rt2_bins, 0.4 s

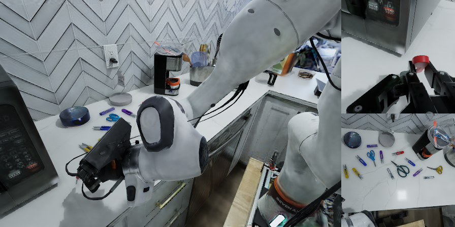R 508 393 87, 83 33 -44, 38 -93 2, 21. Camera 152 512 478, 48 -70 -53, -81 -59 5

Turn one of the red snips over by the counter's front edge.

0 99 117 113 122 143 127 255
